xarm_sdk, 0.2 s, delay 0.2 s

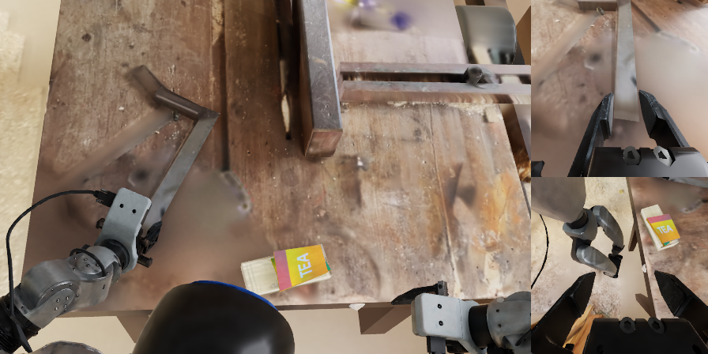R 189 -202 102, -16 64 -75, 97 23 -1, 82. L 263 195 10, 77 -9 -63, -11 -99 1, 32. Camera -19 -10 857, 44 5 -89, 29 -95 9
right.set_servo_cartesian([189.4, -201.8, 102.4, -179.2, -41.2, 102.4])
right.set_gripper_position(845)
left.set_servo_cartesian([262.8, 195.2, 9.6, 179.2, -50.9, -5.6])
left.set_gripper_position(327)

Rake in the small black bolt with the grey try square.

right.set_servo_cartesian([189.4, -201.7, 102.5, -179.2, -41.3, 102.6])
right.set_gripper_position(850)
left.set_servo_cartesian([207.0, 200.8, 14.5, 179.5, -51.9, -6.7])
left.set_gripper_position(0)
